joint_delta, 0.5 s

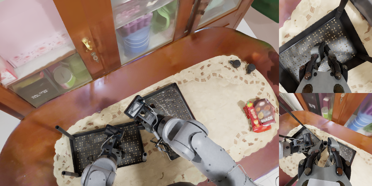R joints -88 -74 75 -123 -76 -4 56, 434 -106 230, 73 38 -57, 46 -89 1, 14. L joints 80 -89 -60 -81 90 -16 -43, 388 -6 19, 43 -42 -80, -71 -71 -1, 0. Camera 208 -12 1222, 26 -13 -96, -45 -89 0

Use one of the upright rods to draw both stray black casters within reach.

R494504497512496499494486 L505504501509501500497500
